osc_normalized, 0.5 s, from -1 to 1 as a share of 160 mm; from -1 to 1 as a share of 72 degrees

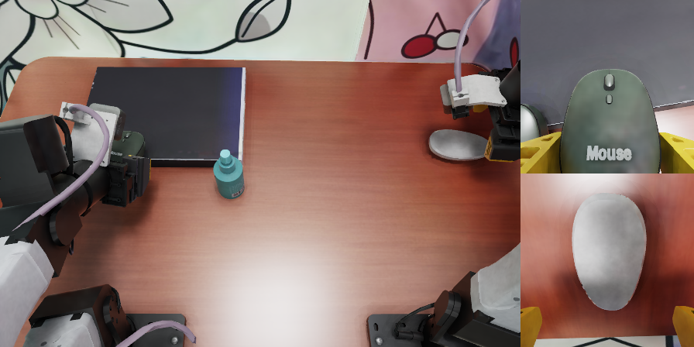R 318 -351 72, -3 1 -100, 100 -8 -3, 87. L 253 244 84, 73 -8 -67, -16 -98 -6, 57. Camera -29 18 581, 46 1 -89, 0 -100 -1

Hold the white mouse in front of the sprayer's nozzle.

[-0.001, -0.002, -0.006, 0.000, 0.000, 0.000, -0.87, -0.003, 0.001, 0.000, -0.003, 0.000, 0.001, -0.10]
